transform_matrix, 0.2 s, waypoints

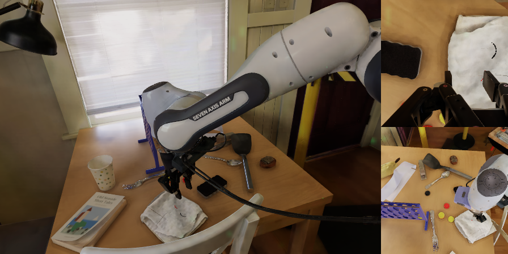R 717 54 78, -14 -3 -99, 25 97 -7, 45. Camera 418 521 595, 43 -77 -47, -89 -45 -7
matrix: -0.959 0.245 -0.140 0.717 0.252 0.967 -0.033 0.054 0.127 -0.067 -0.990 0.078; gripper: 0.045

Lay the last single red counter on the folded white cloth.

matrix: -0.988 0.112 -0.102 0.732 0.117 0.992 -0.044 0.022 0.096 -0.056 -0.994 0.082
